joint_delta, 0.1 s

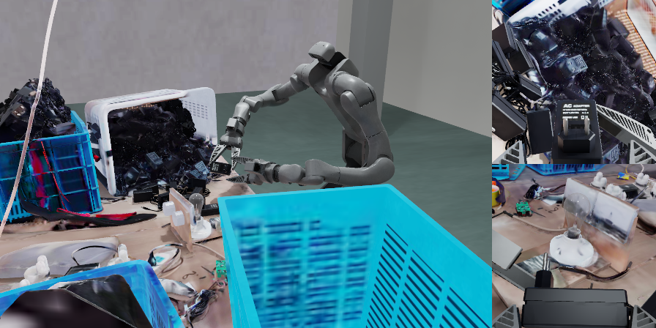R joints -73 -66 5 -139 47 -32 16, 448 -63 173, 53 69 -49, 82 -56 10, 90. L joints 70 24 -10 -122 -80 58 -14, 429 12 176, 49 -85 -17, -36 -38 85, 81. Camera 976 1688 843, -32 -88 -34, -94 34 0

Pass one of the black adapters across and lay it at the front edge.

R500500500500500500500460 L463483545522506492525502
